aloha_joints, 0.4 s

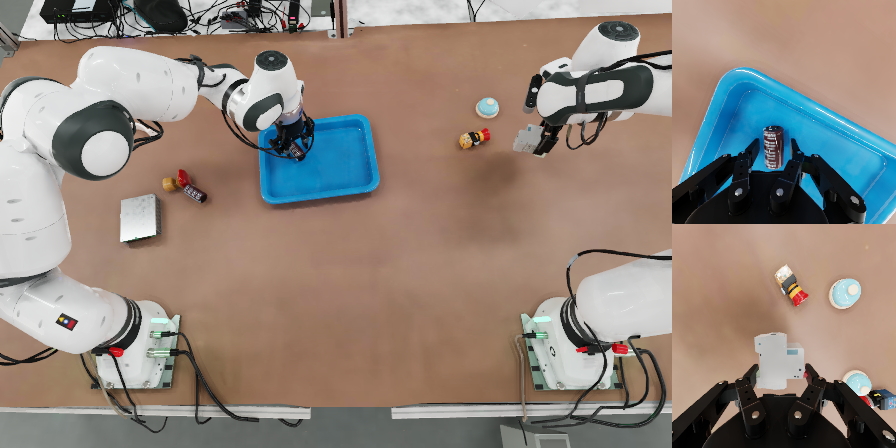R joints 5 2 -5 -143 0 145 -68, 467 -516 106, 0 0 -100, 94 -34 0, 77. L joints -26 37 -11 -106 11 142 -78, 515 146 23, 0 0 -100, 56 -83 0, 55. Camera -144 -28 1029, 38 5 -92, 0 -100 -6
[-0.462, 0.638, -0.201, -1.855, 0.189, 2.477, -1.357, 0.62, 0.093, 0.029, -0.079, -2.503, -0.004, 2.529, -1.192, 0.88]

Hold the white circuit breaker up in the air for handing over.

[-0.441, 0.490, -0.226, -1.879, 0.148, 2.350, -1.348, 0.62, 0.093, 0.029, -0.079, -2.503, -0.004, 2.529, -1.192, 0.42]
